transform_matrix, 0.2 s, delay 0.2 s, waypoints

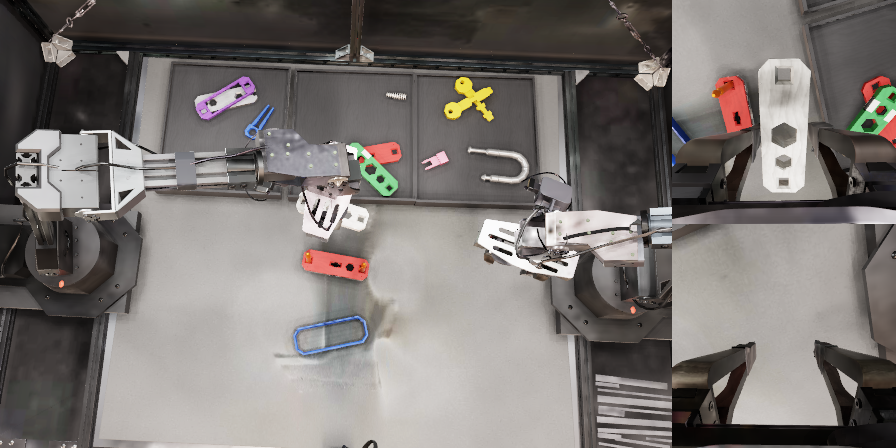R 12 -269 102, -1 0 -100, -32 -95 0, 49. L 84 25 125, 0 2 -100, 97 -26 -1, 38. Camera -164 10 1061, 23 1 -97, 5 -100 0
right matrix: 0.948 -0.320 -0.007 0.012 -0.320 -0.948 0.004 -0.269 -0.008 -0.002 -1.000 0.102; gripper: 0.049
left matrix: 0.257 0.966 -0.002 0.084 0.966 -0.257 0.018 0.025 0.017 -0.007 -1.000 0.125; gripper: 0.038

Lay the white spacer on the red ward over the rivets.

right matrix: 0.946 -0.324 -0.012 0.012 -0.324 -0.946 0.005 -0.269 -0.013 -0.001 -1.000 0.102
left matrix: 0.199 0.980 -0.003 0.045 0.980 -0.199 0.008 0.020 0.007 -0.004 -1.000 0.129; gripper: 0.000
